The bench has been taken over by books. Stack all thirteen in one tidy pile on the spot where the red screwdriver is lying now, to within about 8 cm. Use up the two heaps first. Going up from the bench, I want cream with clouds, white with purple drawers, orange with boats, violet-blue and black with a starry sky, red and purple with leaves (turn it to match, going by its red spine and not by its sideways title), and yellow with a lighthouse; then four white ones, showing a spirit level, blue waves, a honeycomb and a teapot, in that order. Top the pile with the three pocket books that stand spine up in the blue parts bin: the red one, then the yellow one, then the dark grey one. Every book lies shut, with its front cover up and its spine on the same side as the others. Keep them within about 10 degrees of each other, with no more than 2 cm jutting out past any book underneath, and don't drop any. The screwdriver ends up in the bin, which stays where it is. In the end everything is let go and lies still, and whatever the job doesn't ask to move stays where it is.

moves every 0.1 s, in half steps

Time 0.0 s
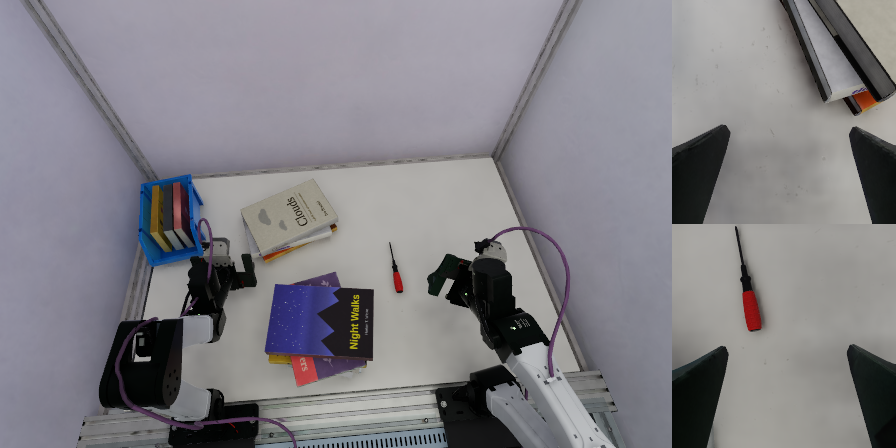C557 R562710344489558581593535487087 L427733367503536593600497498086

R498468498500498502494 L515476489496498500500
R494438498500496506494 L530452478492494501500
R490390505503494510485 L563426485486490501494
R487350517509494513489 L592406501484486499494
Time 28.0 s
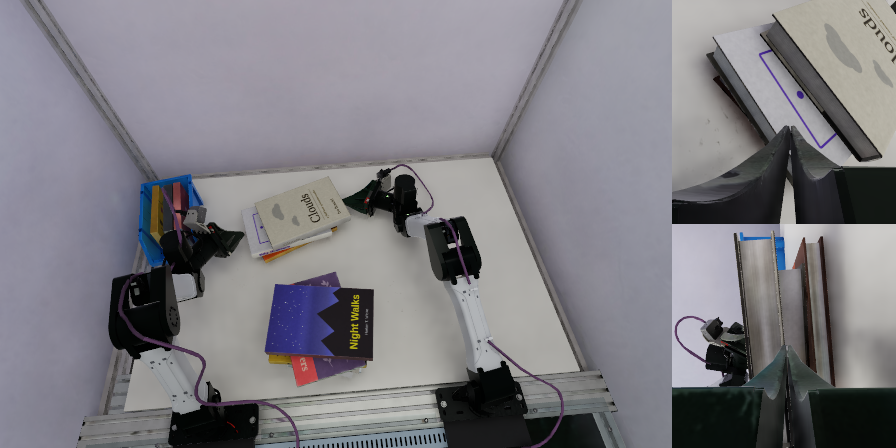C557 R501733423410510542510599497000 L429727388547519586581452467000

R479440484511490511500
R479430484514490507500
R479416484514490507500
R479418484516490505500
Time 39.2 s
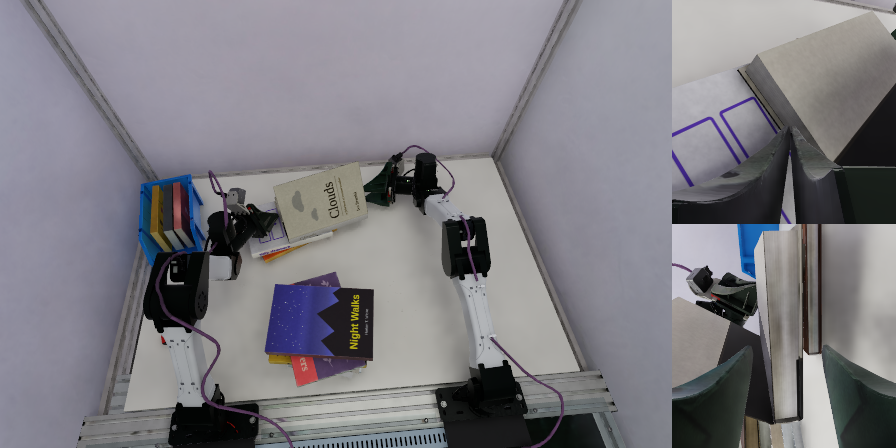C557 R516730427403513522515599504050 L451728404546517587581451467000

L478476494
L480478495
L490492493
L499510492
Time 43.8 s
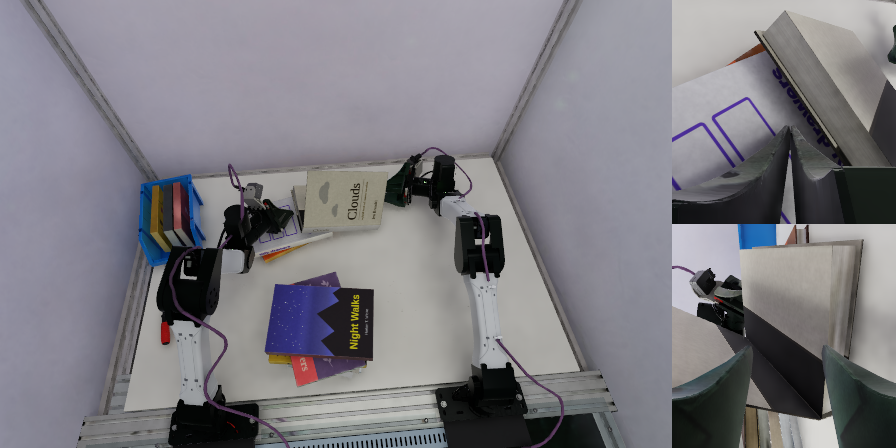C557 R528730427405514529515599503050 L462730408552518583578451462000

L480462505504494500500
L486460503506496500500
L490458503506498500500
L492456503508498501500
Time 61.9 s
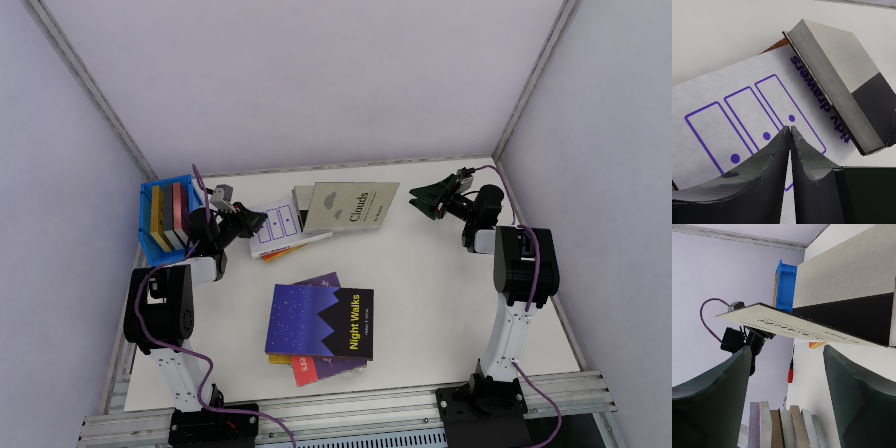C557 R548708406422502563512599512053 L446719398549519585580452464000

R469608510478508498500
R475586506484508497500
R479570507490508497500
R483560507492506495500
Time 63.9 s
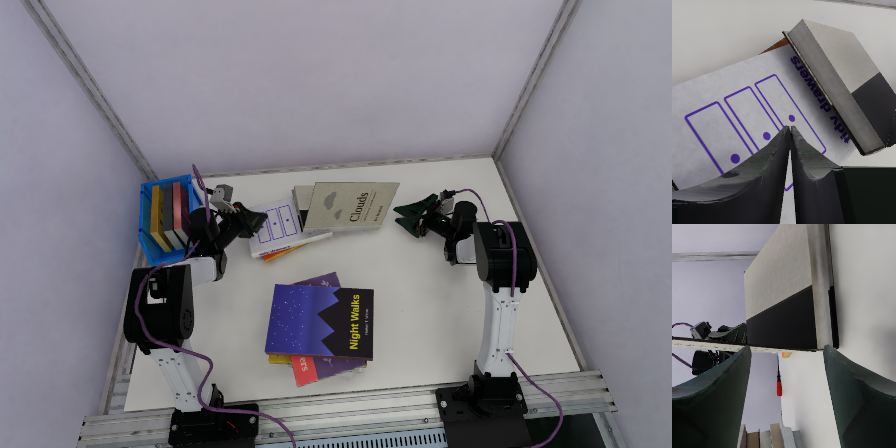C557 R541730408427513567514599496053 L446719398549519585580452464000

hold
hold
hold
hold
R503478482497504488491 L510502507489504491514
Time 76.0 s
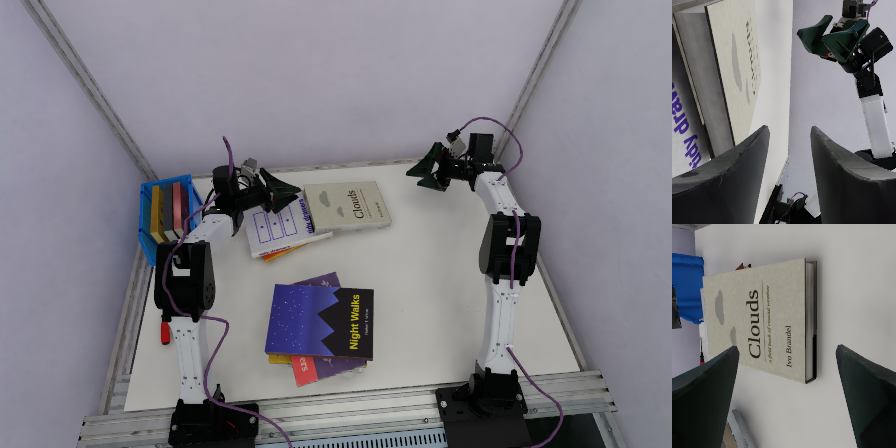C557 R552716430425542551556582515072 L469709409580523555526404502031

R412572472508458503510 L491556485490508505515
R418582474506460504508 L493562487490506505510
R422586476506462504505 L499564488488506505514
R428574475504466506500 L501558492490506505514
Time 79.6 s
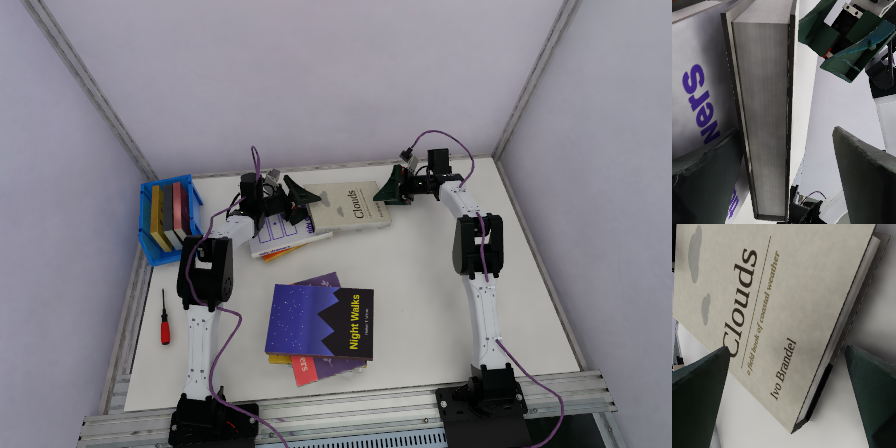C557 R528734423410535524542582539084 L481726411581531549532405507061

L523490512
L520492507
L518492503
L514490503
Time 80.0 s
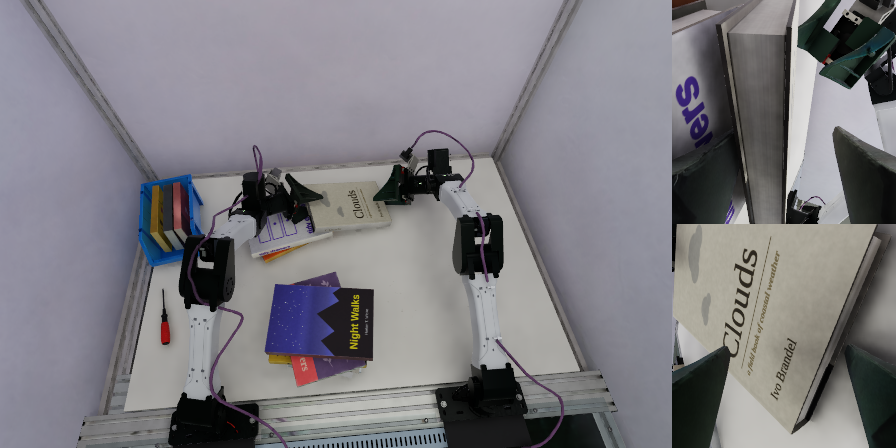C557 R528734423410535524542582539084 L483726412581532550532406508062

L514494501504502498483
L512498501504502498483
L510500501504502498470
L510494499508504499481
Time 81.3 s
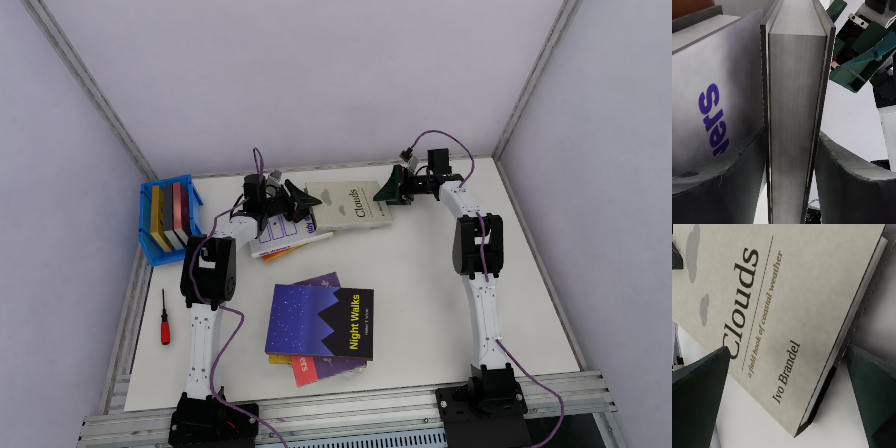C557 R528734423410535524542582539084 L483729413580532551532406509029

L506492496
L504494496
L504494496
L504494496
L504494496
L504494496
L504494496
L504494496
L504496496
L504496496
L502496496
L502496496
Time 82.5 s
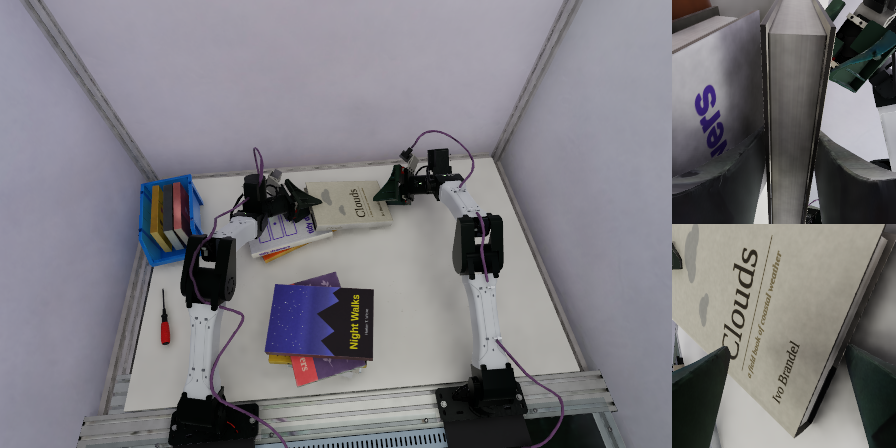C557 R528734424410535524542582539084 L483728413580531551532406508029

L502496496
L502496496
L502498496
hold
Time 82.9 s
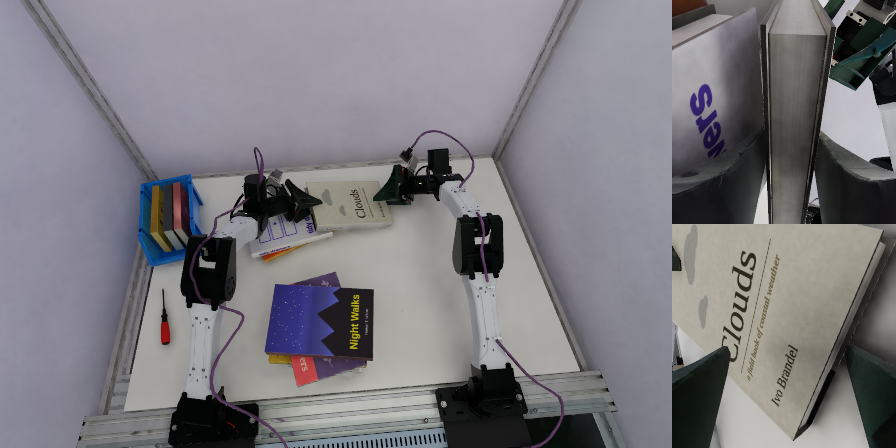C557 R528734424410535524542582539084 L483728412581531550532405507029

hold
hold
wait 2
R526486506500508502500
R553472514498516502500
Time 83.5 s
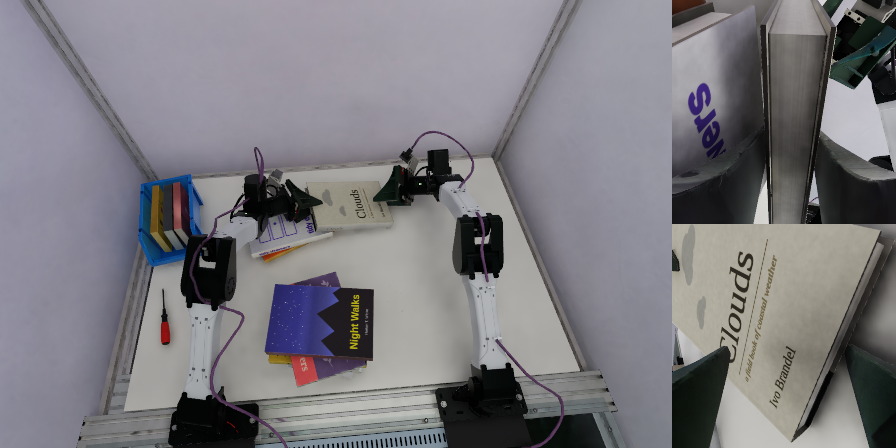C557 R529734423410535524542582538084 L483728412581531550532405506029

R551468514500516502500
R567452523500524498488 L500488500
R572438527502528498488 L500478500500500496490
R572426529502530498491 L502470498502500494490
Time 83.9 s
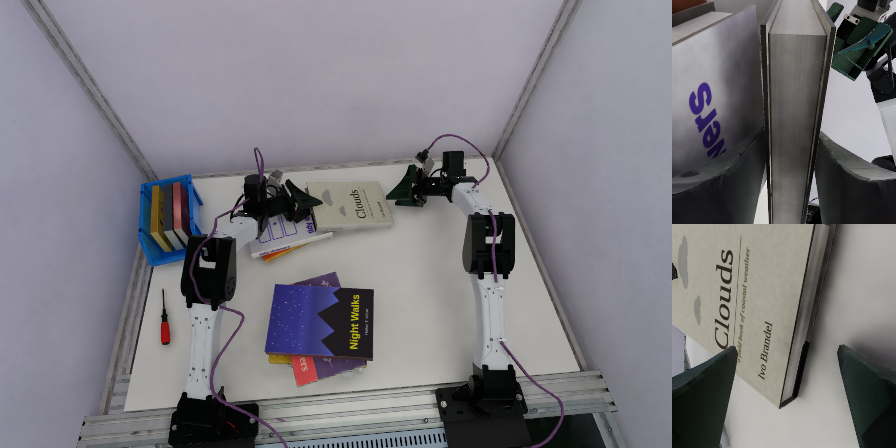C557 R539734425413538532547584528073 L483728412581531550532405507029

R576414536506530498494 L502462498503500492490
R577412538506532498495 L502450498505500490490
R580418536504532500500 L504440500505500490490
R574428531502528500500 L502434500507500490490
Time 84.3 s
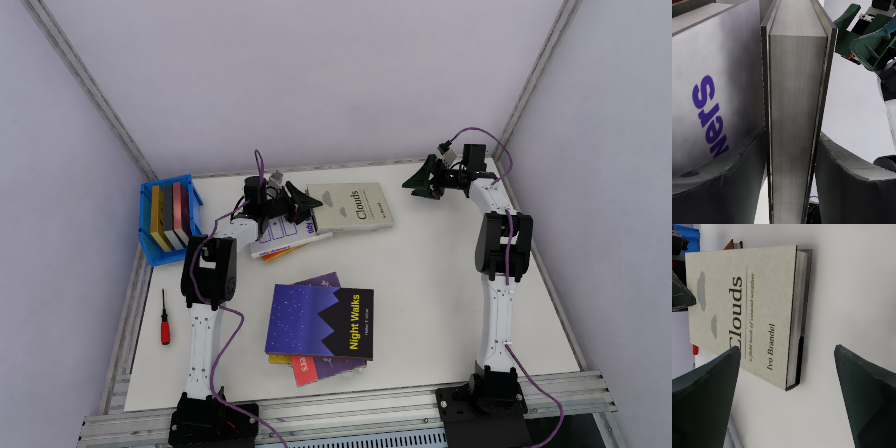C557 R552726429420539545551584519069 L483729411582529549530405508029

R562434529502524500500 L502428502507498490490
R550440524504518500500 L502426504507498490490
R540436523506516500500 L500422504507498490490
R531432520508512501500 L502418506507498490490
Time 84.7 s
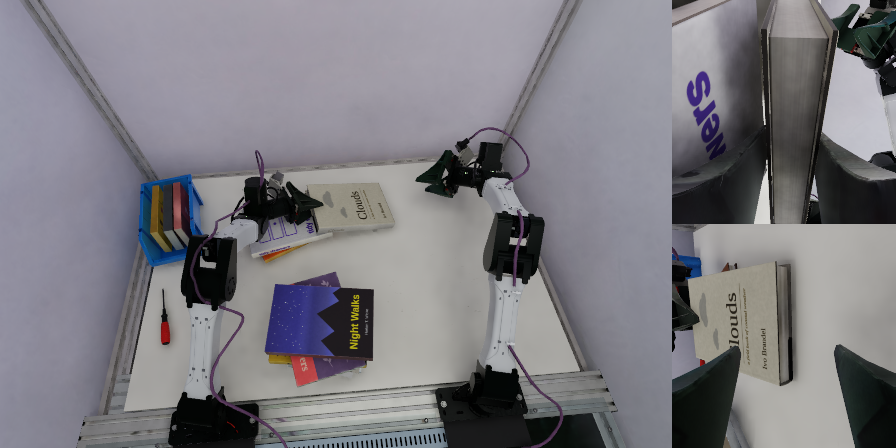C557 R562724431424540552552585511068 L484728410583528548528404507029

R525432518508510501500 L500418506507498490490
R517432517510506501500 L497418508507496490490
R511436515510504499500 L498412506507496488490
R505442510510502499500 L498406506509496489490
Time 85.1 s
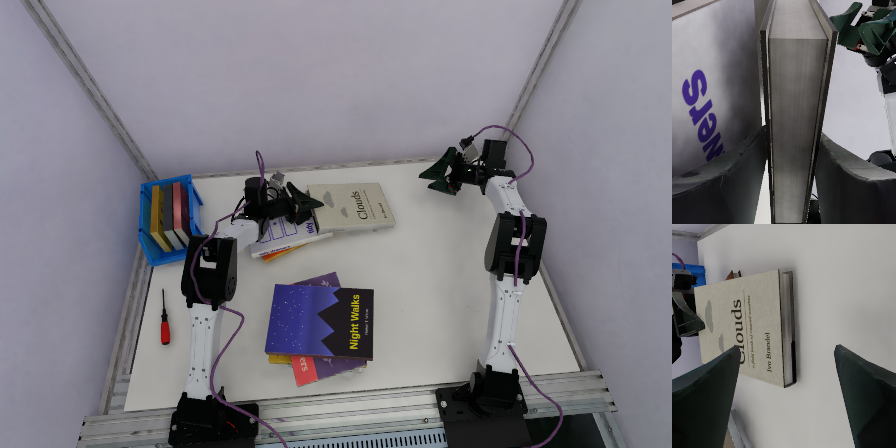C557 R563722433426540554552585509068 L484728410583528548528404508029

R501448508508502499500 L500400506509496487490
R502452506508502499500 L500394506511496487490
R501452508508502499500 L499390508511498487490
R503454508510500499500 L499392508513498487490
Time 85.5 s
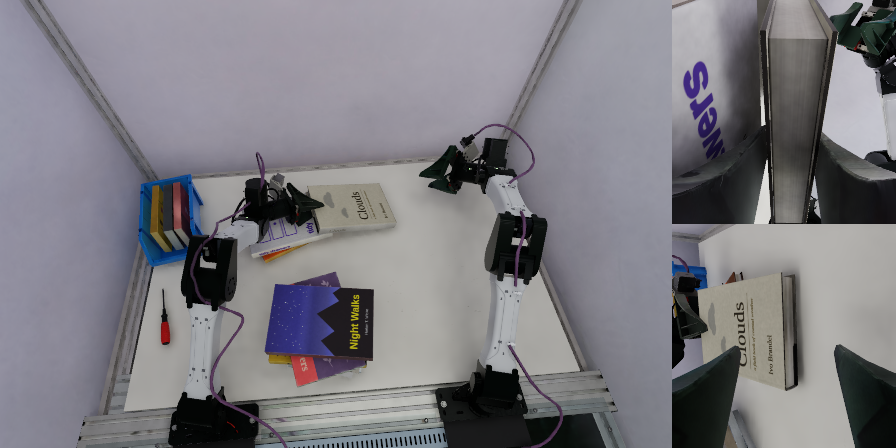C557 R564720433426540554552585509068 L485728409583528548526404510029

R502460506510500499500 L497392510515498489490
R500476502506500498500 L495392512515498489490
R498494500 L493392512515498489490
R500510500 L493392512515496489490
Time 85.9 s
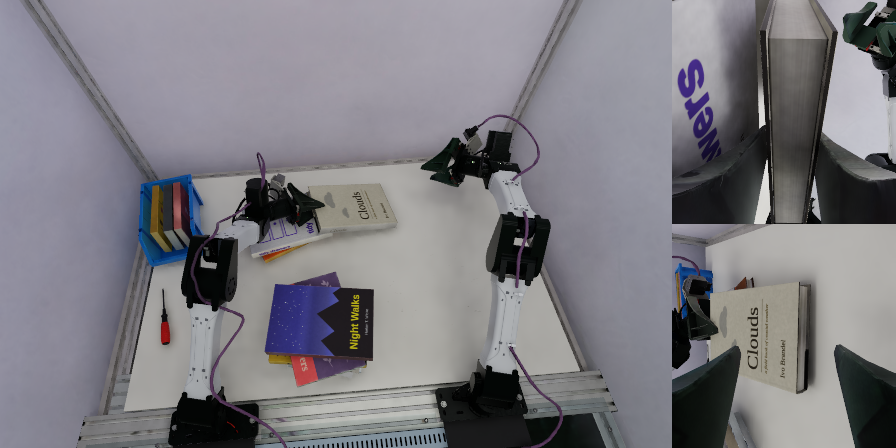C557 R564713434426538556553584513068 L485727409583528548525404511029

R500518500 L493394512517498489490
R502518500 L493404510517498491490
R500518500 L493428510517498493490
R500518500 L495460510512498497490
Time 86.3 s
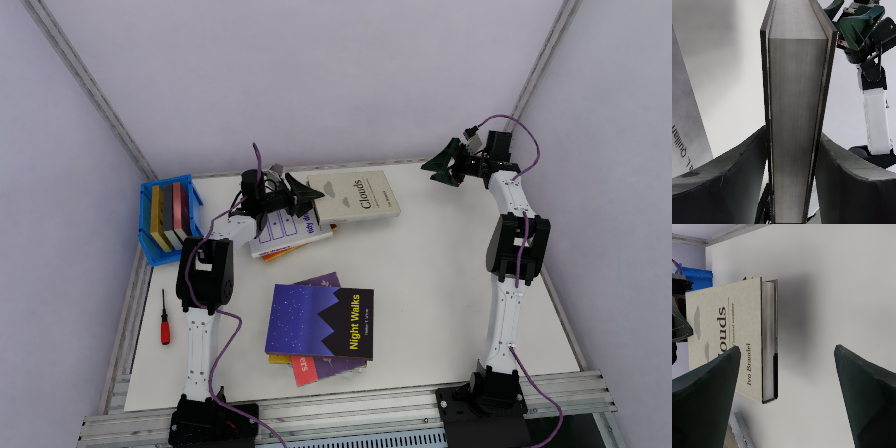C557 R564713434426538556553584513068 L486714409585521548521402505029

R500518500 L495492510506498500490
R500516500 L497514510
R500516500 L495518512
R500516500 L495518512
R500516500 L495518512
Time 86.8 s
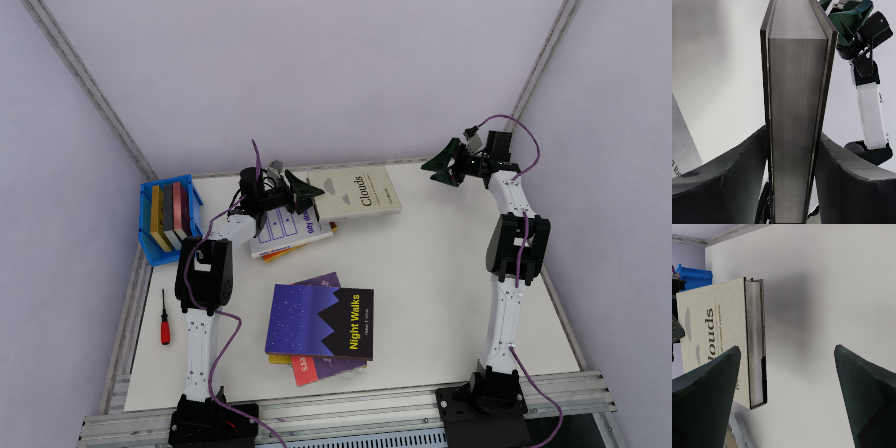C557 R564713434426538556553584513068 L486712409586519548520402503029

R500514500 L495518510
R500514500 L495520510
R500514500 L495522508496496502490
R500510500 L498524506496496502490
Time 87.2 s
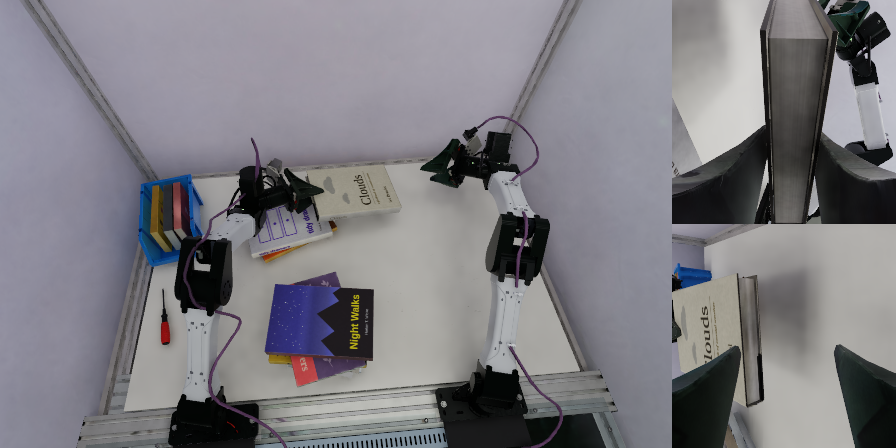C557 R564715434426538556553584512068 L485712410585519549521402502029

R500504500 L498522506
L500520504
L500516502
L500508500
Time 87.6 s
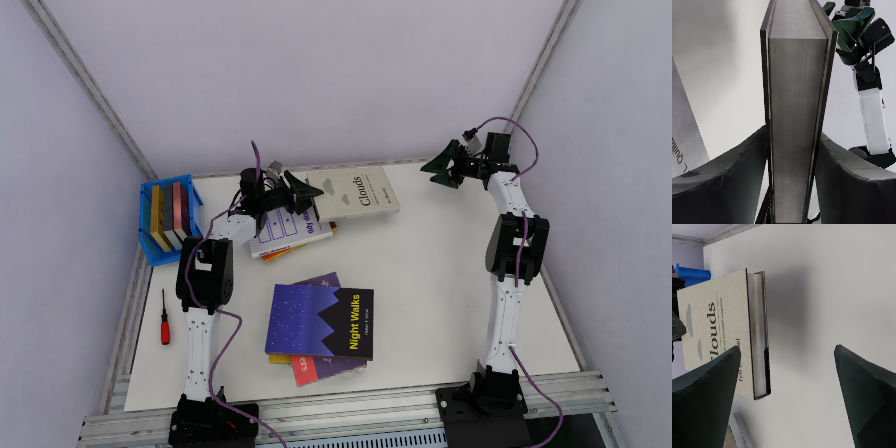C557 R564716434426538556553584512068 L485715411584521550521402504029

hold
L502494498
L502494498
L502494498
L502494498
L502494498
L502494498
L502494498
L502494498
L522490478500506502490
L539484459500512504490
L557486440500516506490
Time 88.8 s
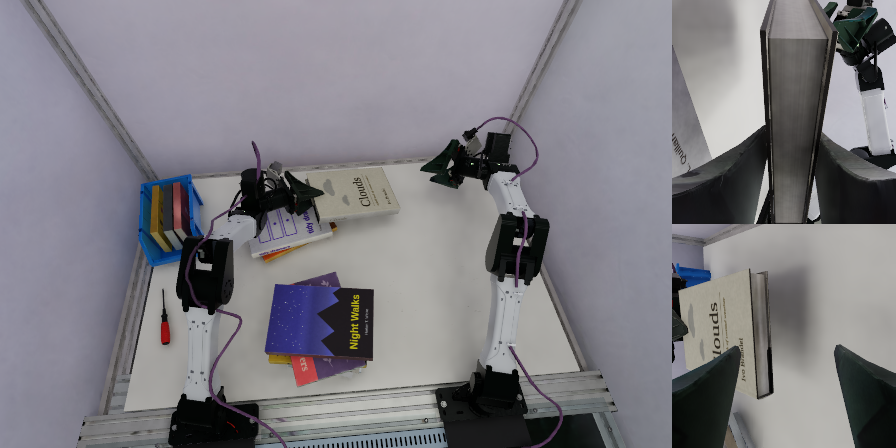C557 R564716434426538556553584512068 L486715410584521549522403504029

L574488423497520508490
L580486414497522508490
L583478412500522506490
L576474415502522506490
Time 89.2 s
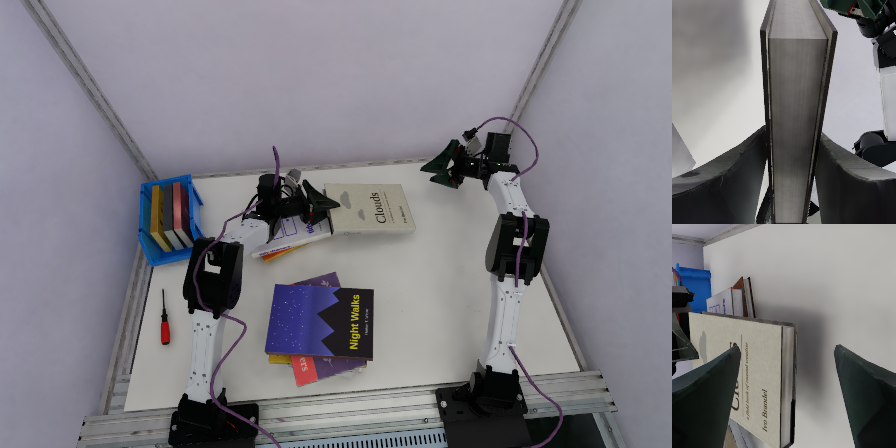C557 R564716434426538556553584512068 L498718401588525540526403503029

L564472422502518506490
L562474424502518506490
L562478422501518508490
L562480424499518508490
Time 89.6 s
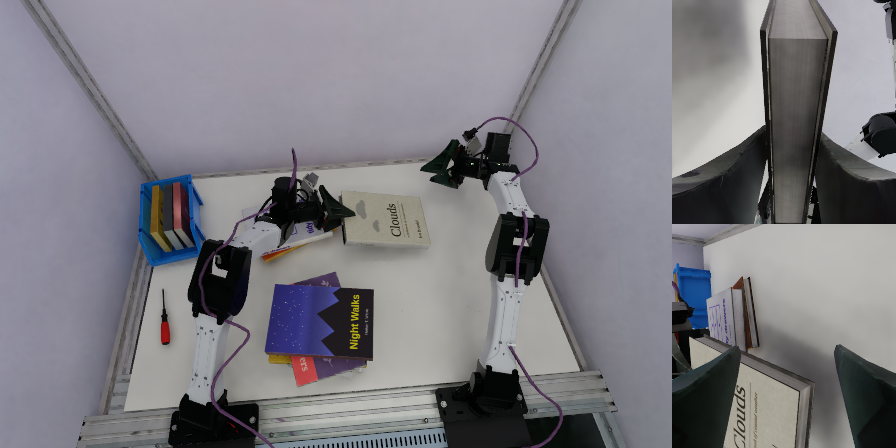C557 R564716434426538556553584512068 L508716392591526532528404499029

L566484421499518508490
L564484420497518508490
L558484424497516508490
L539484439497512508490
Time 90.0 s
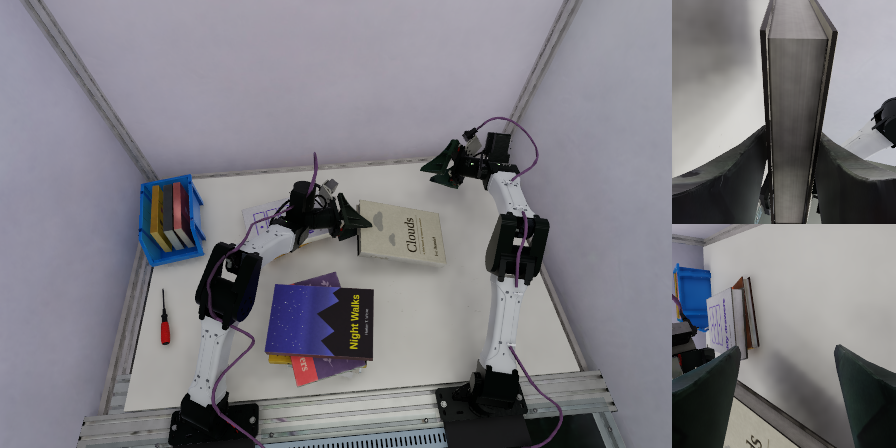C557 R564716434426538556553584512068 L519717383593529524531405496029

L530486448497510508490
L521488455497508508490
L519488459500506506490
L519486461500508506490
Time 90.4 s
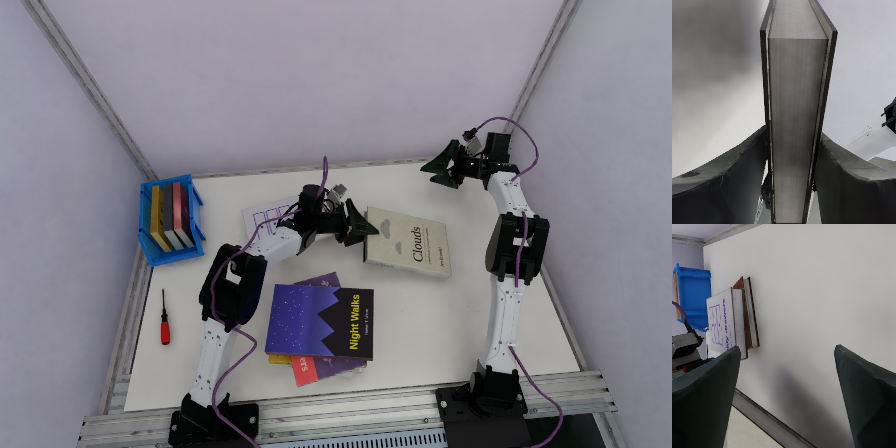C557 R564716434426538556553584512068 L523718380592532521534406497029

L519482461500508504490
L517482461500508504490
L517480463500508502490
L517480465500508502490
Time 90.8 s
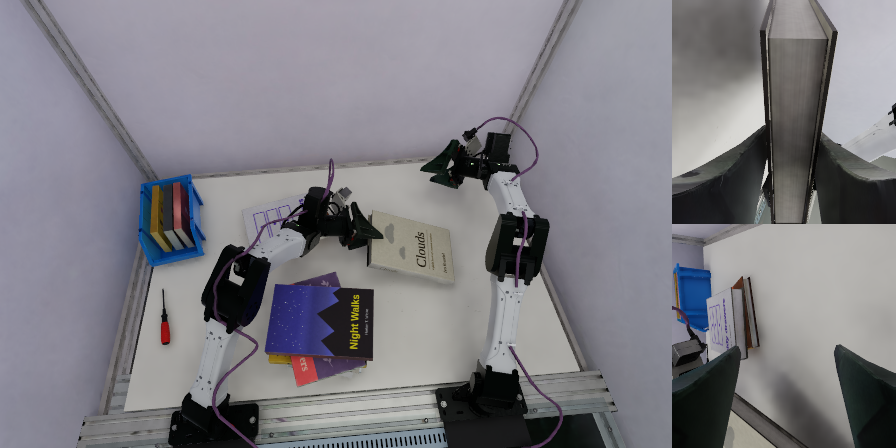C557 R564716434426538556553584512068 L525720377592534519535406496029

L515480465500508502490
L512478469500508502490
L508478473500506500490
L506476476
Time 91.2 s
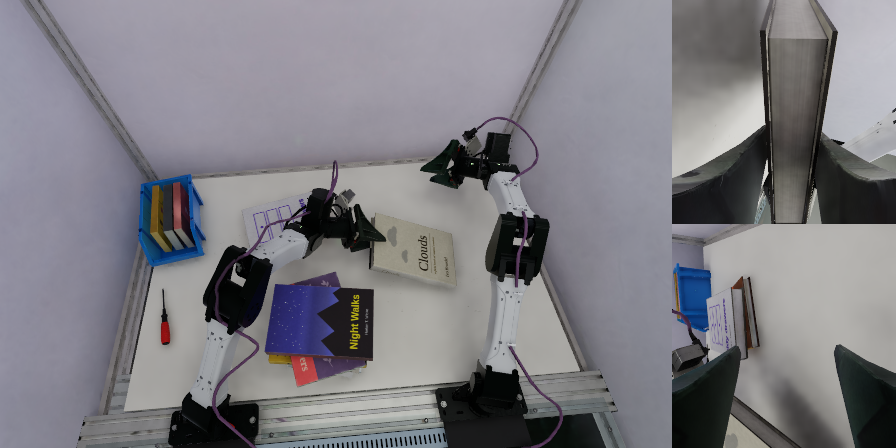C557 R564716434426538556553584512068 L526720375592535517536407496029

L503474480
L503474480
L503474480
L501476480
L501478482
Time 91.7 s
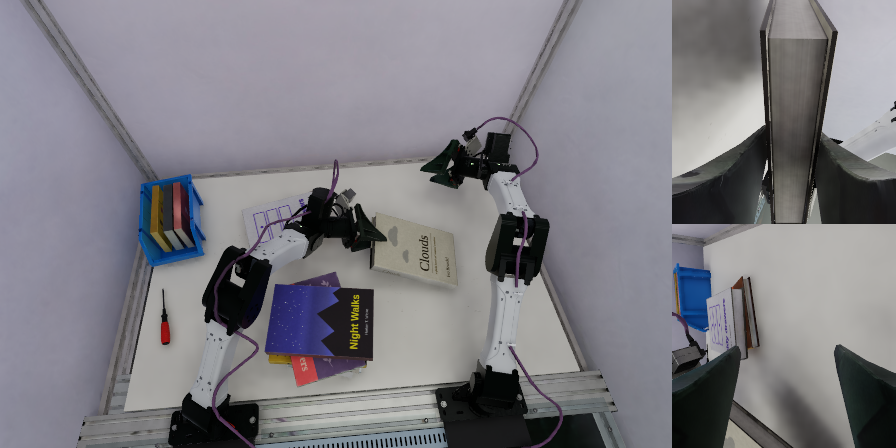C557 R564716434426538556553584512068 L527718374592534517536407495029

L499486486
L499500490
L496514494
L496522494494502504490
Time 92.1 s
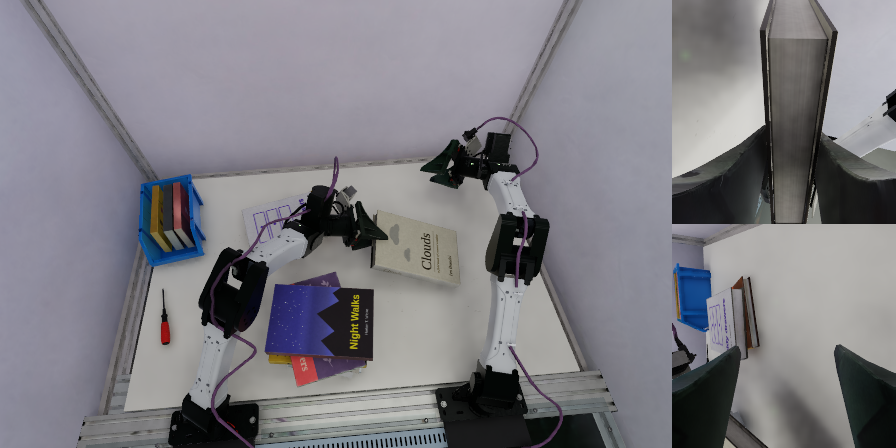C557 R564716434426538556553584512068 L527715373593534517535407494029

L498518496
L498514498
L500510500
L500508500
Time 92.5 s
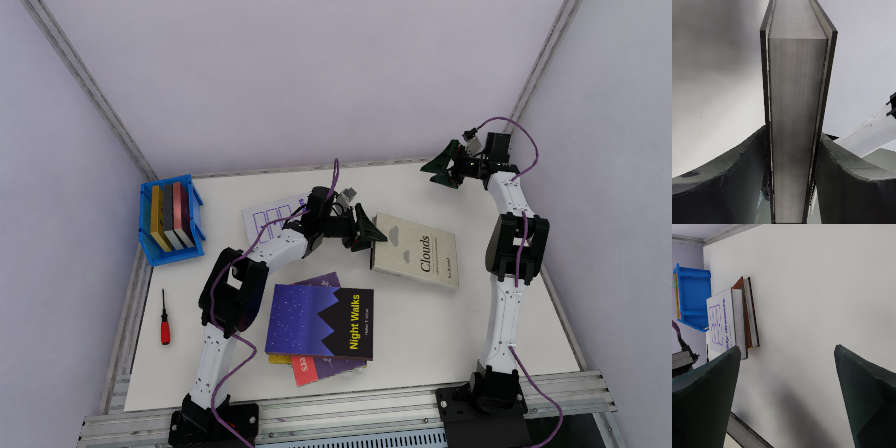C557 R564716434426538556553584512068 L527716373592535516536407495029

L500508500
L500506500
L500506500
L500506500
L500506500
L500506500
L500506502
L500506502
L500506502
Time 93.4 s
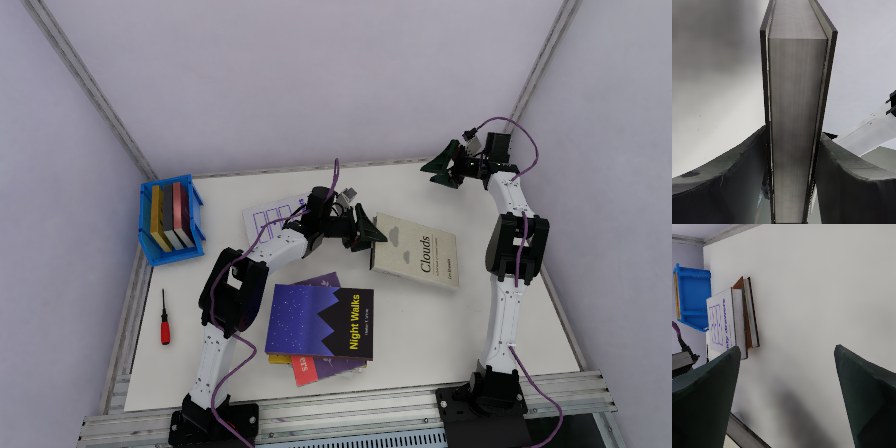C557 R564716434426538556553584512068 L527716372593535515536407495029

L500506504
L500506504
L500504504
hold
L502496502
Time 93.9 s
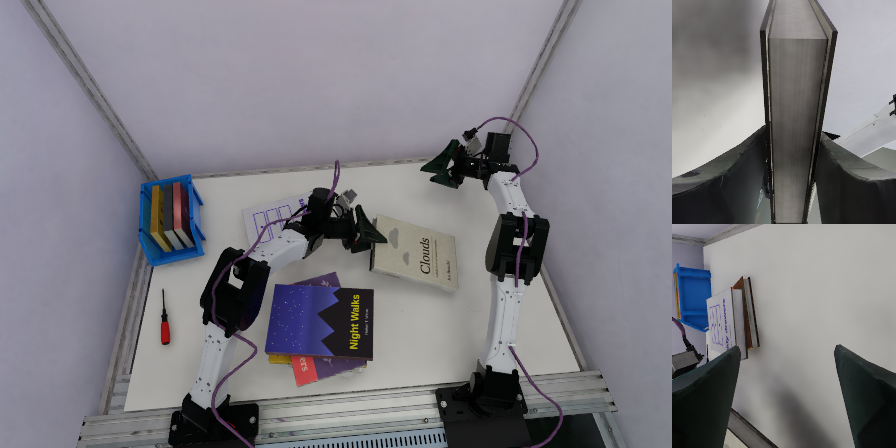C557 R564715434426538556553584512068 L527717372592535515536407496029

L502494502
L502494502
L496500502
L492506499
L488512495
L487518491502500498490
L489526491
L489532491
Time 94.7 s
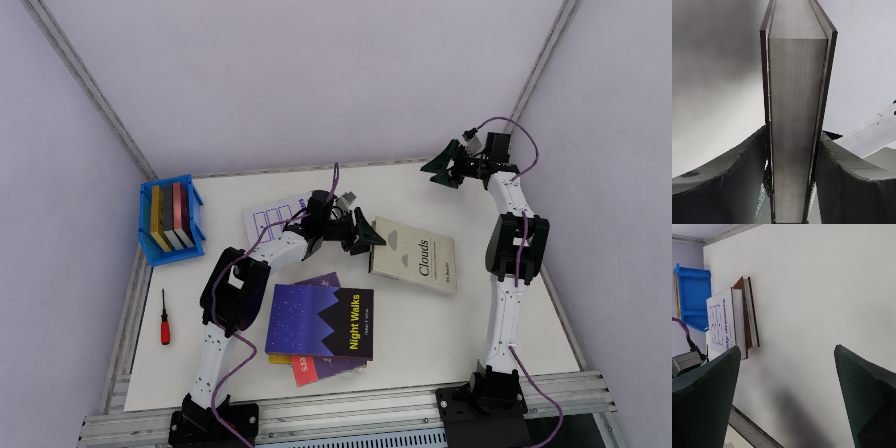C557 R564715434426538556553584512068 L526719372592535515536407496029

L492532495
L494534498
L494532498
L494528496
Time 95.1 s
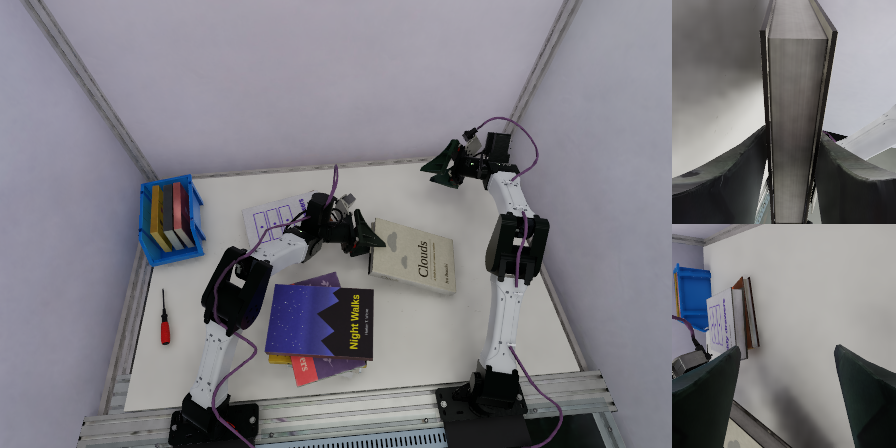C557 R564715434426538556553584512068 L526722372593535515536407495029

L494522494500500500522
L494516494502500500522
L494512496502500500520
L492526499496494506500
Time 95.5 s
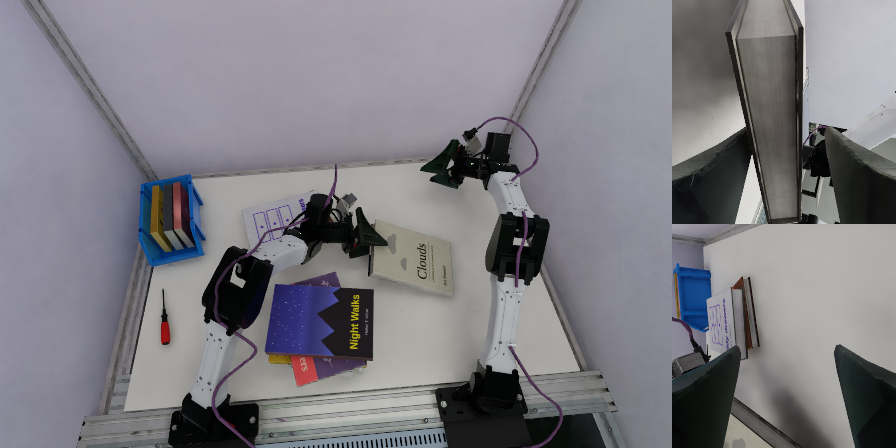C557 R564715434426538556553584512068 L526721371595530513531405490050

L492528501493492510500
L494524502493492510500
L496518504495492508500
L496530506497492518515
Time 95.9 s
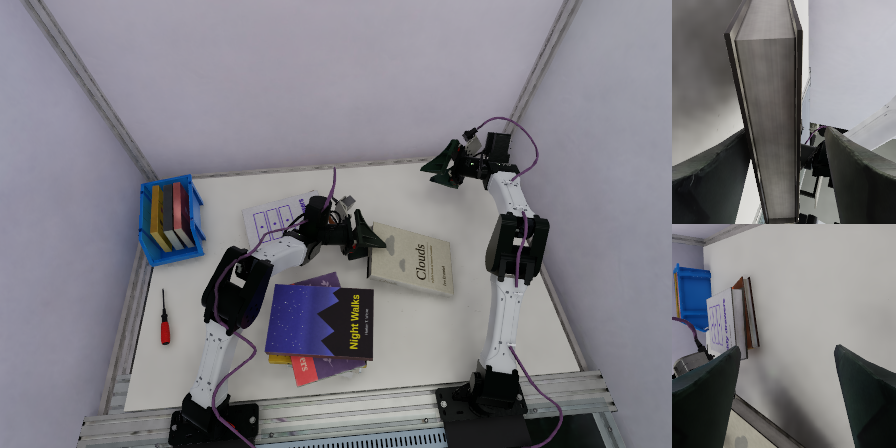C557 R564715434426538556553584512068 L525723371594531514533406492052

L494540506498492528515
L491548507502494534511
L491544509507494539500
L497538514511498539500
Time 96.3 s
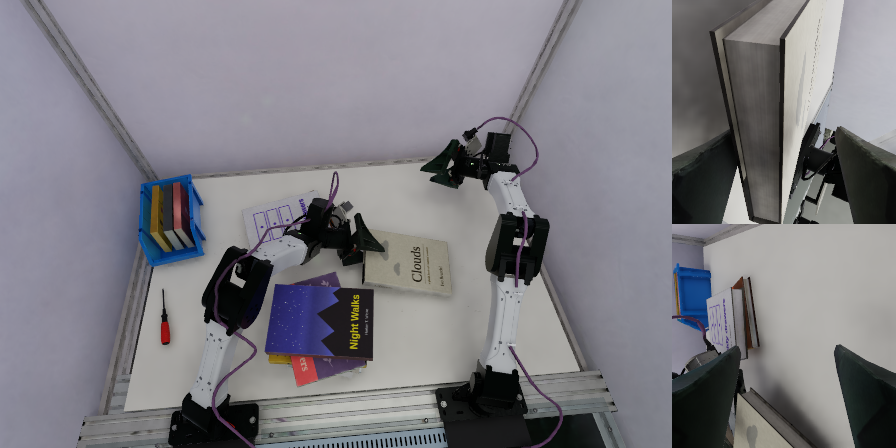C557 R564715434426538556553584512068 L523730370588545515546411496065

L499540514513498539500
L497542514511500541500
L493554512509500541500
L481548511506500532500
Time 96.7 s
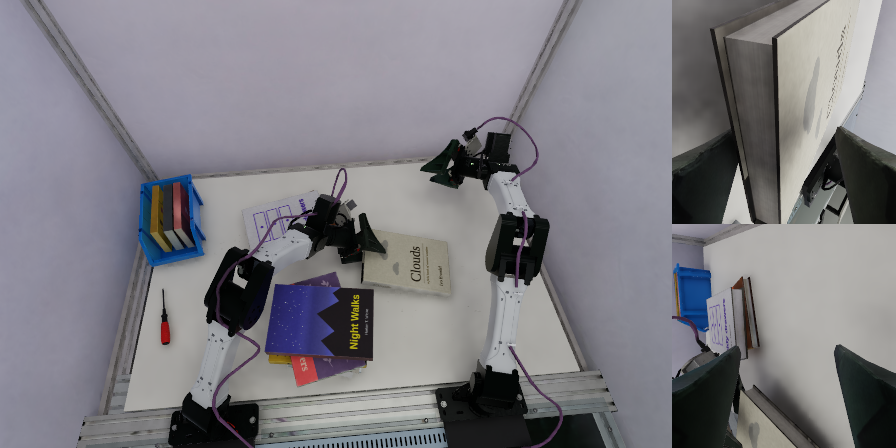C557 R564715434426538556553584512068 L523732372581557518558419493065

L467542508504500524500
L459534507503500516500
L455524509501502512500
L449520508501500510500
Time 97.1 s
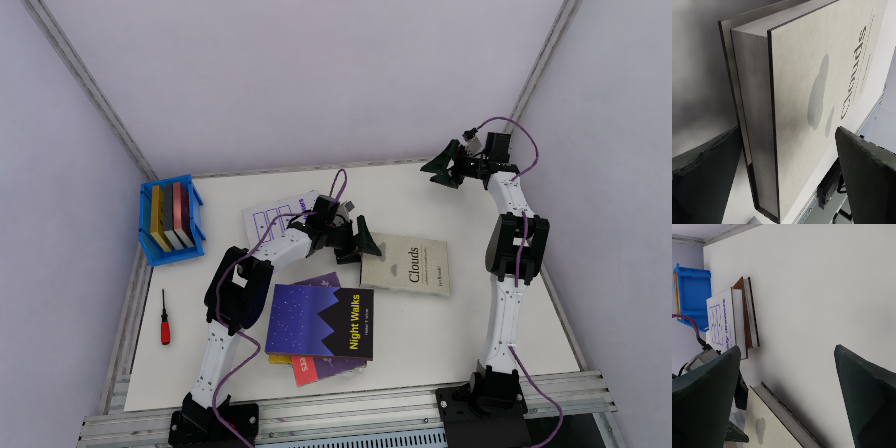C557 R564715434426538556553584512068 L519736372577561518564423491065

L445518506499500508500
L452498499
L460474493
L465458487500506504500
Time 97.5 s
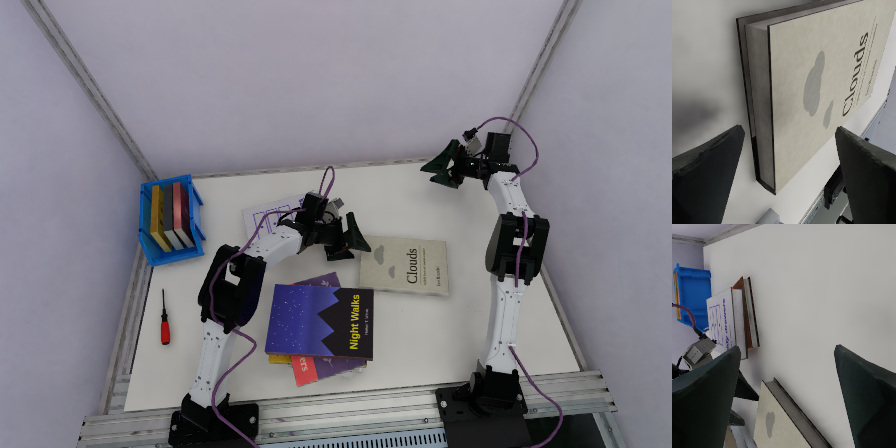C557 R564715434426538556553584512068 L513735375576561521564424491065

L463454483498506506500
L471474480494506506500
L477494480491504507500
L487506481491504507500
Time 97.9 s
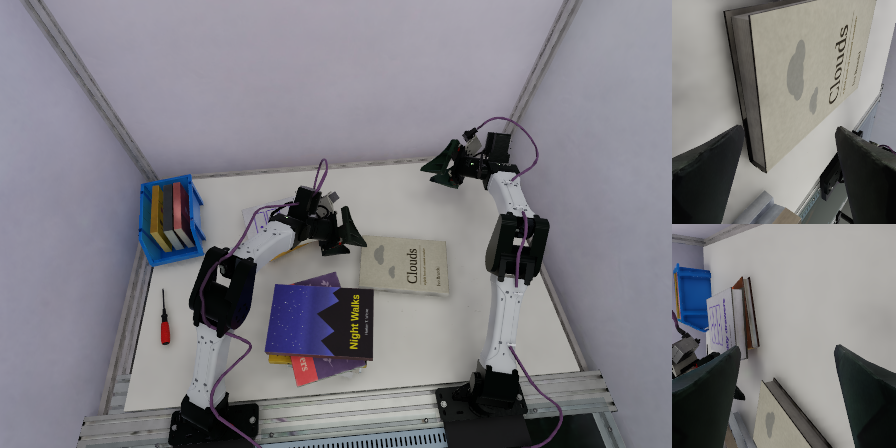C557 R564715434426538556553584512068 L510729375577561521563423490065

L491510481491504507500
L491508483493504508500
L491508485494504506500
L493506487496504506500
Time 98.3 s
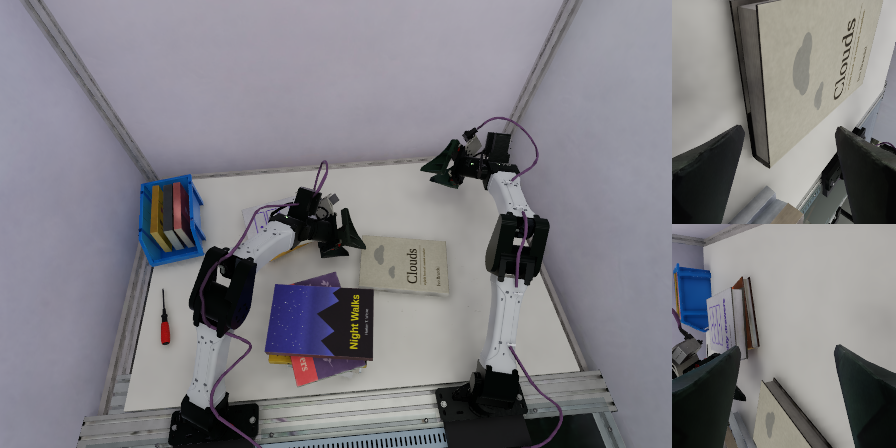C557 R564715434426538556553584512068 L509730374576562519565424491065

L497502492
L498498498
L500496502
L502496504
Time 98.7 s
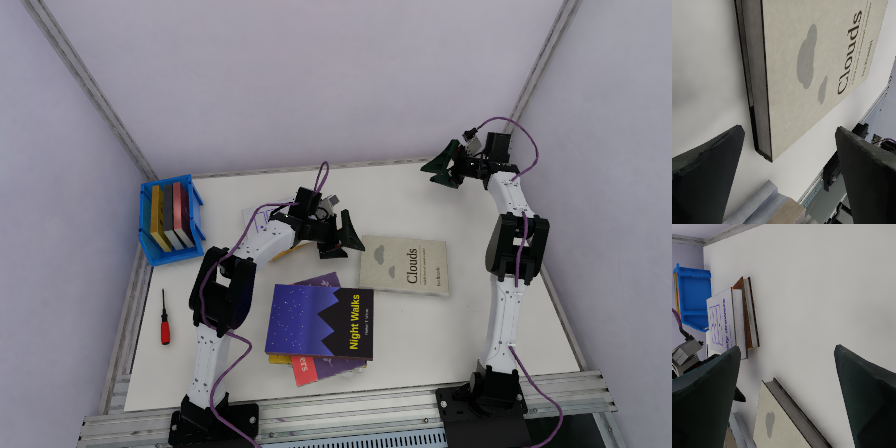C557 R564715434426538556553584512068 L509730373575564517566425491065

hold
hold
hold
R473504492498496502500 L471490506506494506494
R447508484496492504500 L443480510511490515494
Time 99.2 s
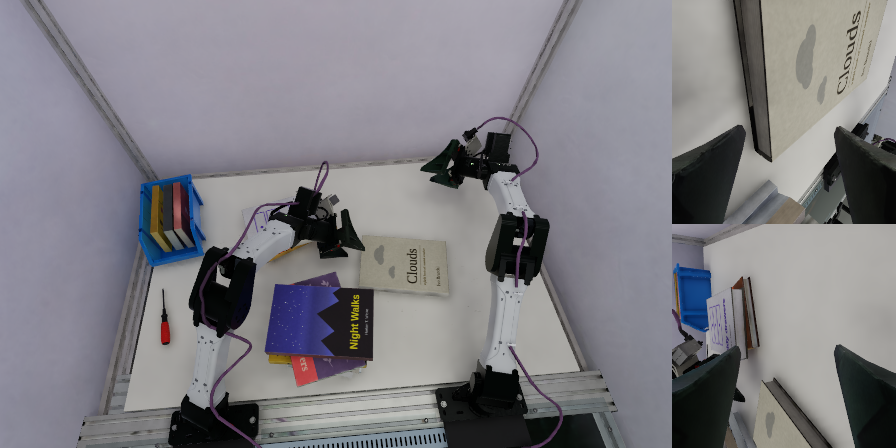C557 R564716434426538556553584512068 L508729373575564518566425490062

R451508484496492504500 L443480510511490515495
R429514481494490506500 L425486513510488523487
R413510484496490506500 L413504512508488527487
R407514483495490508500 L403522507504486532491
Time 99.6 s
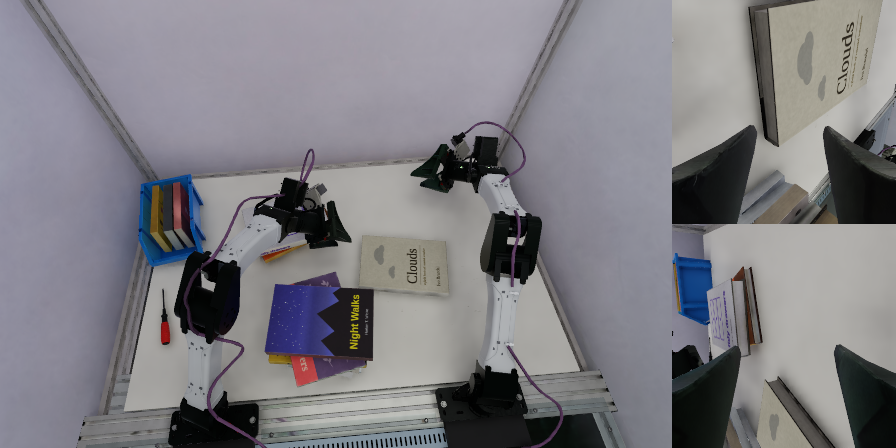C557 R555720432423539551551586511068 L499722377570566527570430487047

R401514483495488508500 L393524508504484534488
R401510485497490508500 L389520508503484536489
R407510487500490506500 L393518506501486536492
R407518485495490508500 L393518504499486536489
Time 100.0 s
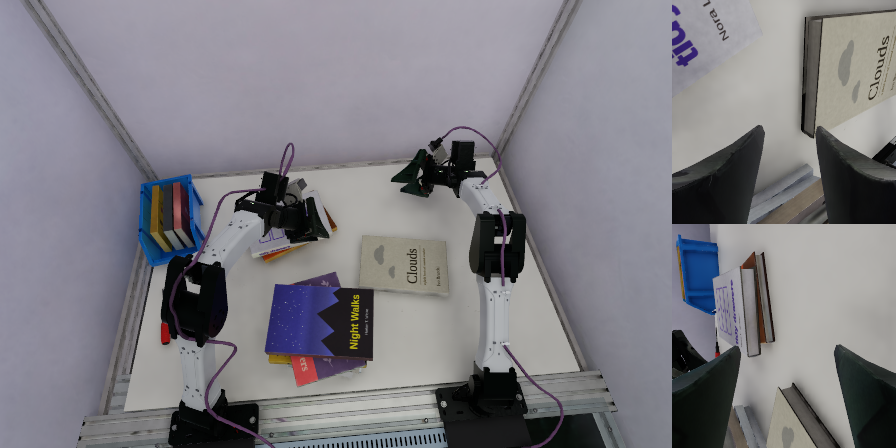C557 R540722429419538544547587512068 L485721380559573534579440490035

R407518485495490508500 L391516504498486534489
R407526485493492508500 L393508508498486532492
R405536483492492505500 L393500514500486530491
R403548483488490505500 L393494516500486530491
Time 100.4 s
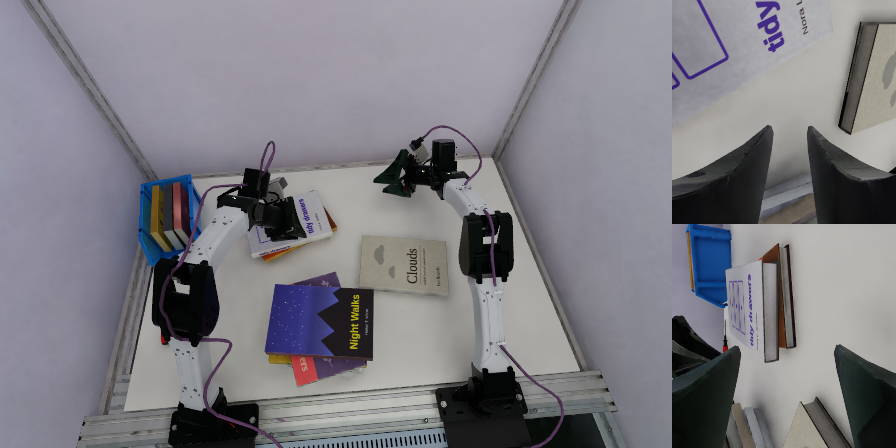C557 R526720427415535539543589516068 L470721382548580536586450495021

R407556483486492505500 L395496512500486530494
R407558487486492503500 L395502510498486528492
R406548491488492503500 L393506508496486528493
R408534495494492504500 L395508510494486526494
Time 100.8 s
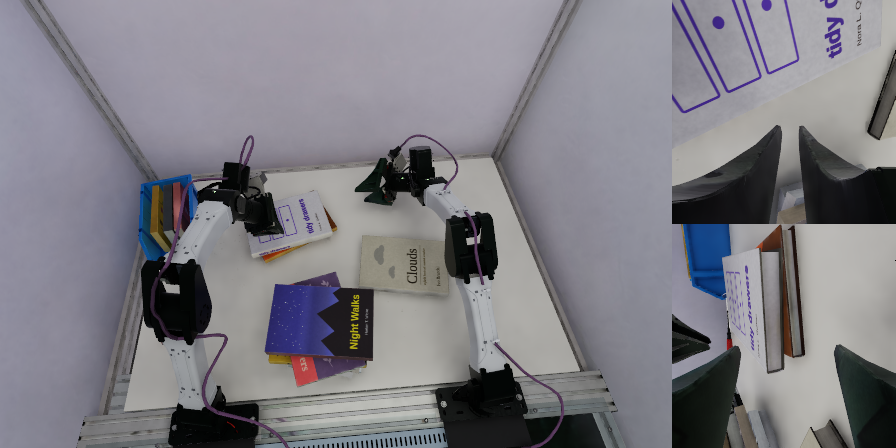C557 R512727424412536532541590513068 L455719385538584540591459501012

R408532495494494504500 L395512512494484526500
R410540491492494503500 L395524512492484525500
R412546494492496501500 L397538509488484523500
R424546494492496501500 L399552511484484523495
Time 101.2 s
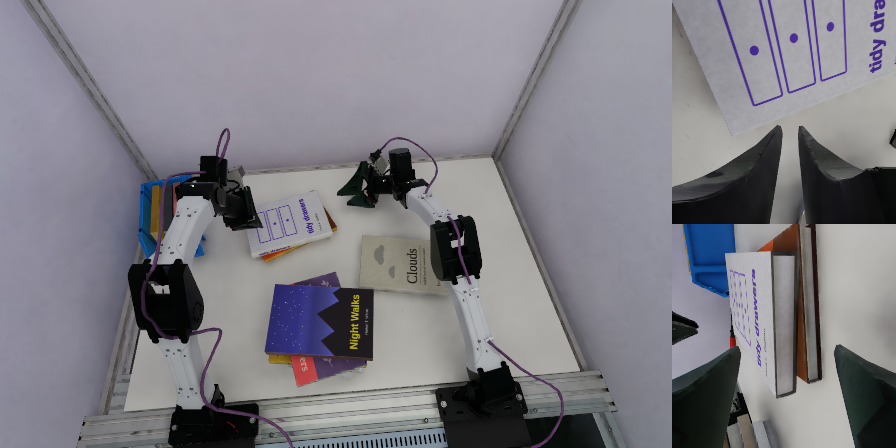C557 R499730423410535526539591513068 L441716388528586544594466507010

R436546493494498500500 L399564513482484521495
R446542494494500500500 L403576513480484521500
R466534498 L413586512480484521496
R478526500 L425584511481486519500
